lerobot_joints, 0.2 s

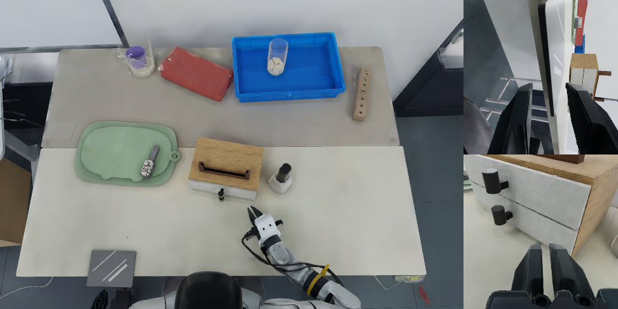R joints -8 -62 50 -24 43 -10 -20, 275 -89 52, 84 48 -26, 50 -87 1, 6. L joints 52 46 8 30 -101 34 -74, 42 323 10, 94 -21 -28, 25 -13 96, 26. Camera 56 -44 1085, 35 1 -94, 1 -100 -1
{"right_j1.pos": -7.8, "right_j2.pos": -62.3, "right_j3.pos": 49.8, "right_j4.pos": -23.8, "right_j5.pos": 42.8, "right_j6.pos": -9.8, "right_j7.pos": -20.5, "right_grip.pos": 7, "left_j1.pos": 52.2, "left_j2.pos": 45.8, "left_j3.pos": 8.2, "left_j4.pos": 29.8, "left_j5.pos": -101.3, "left_j6.pos": 34.5, "left_j7.pos": -73.7, "left_grip.pos": 32}

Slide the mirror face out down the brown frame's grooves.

{"right_j1.pos": -7.8, "right_j2.pos": -62.3, "right_j3.pos": 49.8, "right_j4.pos": -23.8, "right_j5.pos": 42.8, "right_j6.pos": -9.8, "right_j7.pos": -20.5, "right_grip.pos": 6, "left_j1.pos": 49.2, "left_j2.pos": 38.2, "left_j3.pos": 8.7, "left_j4.pos": 32.5, "left_j5.pos": -99.2, "left_j6.pos": 32.9, "left_j7.pos": -78.6, "left_grip.pos": 31}
